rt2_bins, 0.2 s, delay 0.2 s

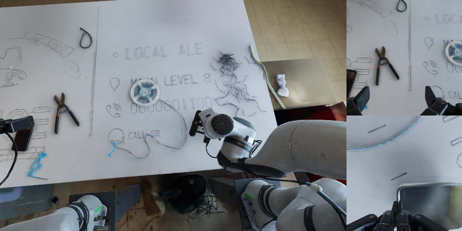R 331 -204 53, 13 -7 -99, 90 -42 15, 4. L 354 479 405, 52 1 -86, 1 -100 0, 89. Camera 169 -7 930, 29 -2 -96, -8 -100 0

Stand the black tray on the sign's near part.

0 128 128 128 128 128 128 254 128 128 128 128 128 128 0
